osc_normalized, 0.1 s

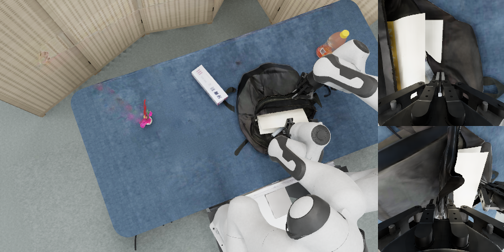R 430 -188 138, -14 45 -88, -92 27 29, 12. L 292 -115 63, 18 -3 -98, -97 15 -18, 1. Camera 248 360 1383, 15 -5 -99, -31 -95 0

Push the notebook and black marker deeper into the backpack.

[0.000, 0.000, 0.000, 0.000, 0.000, 0.000, 1.00, 0.042, -0.003, -0.005, -0.002, -0.030, -0.003, 1.00]
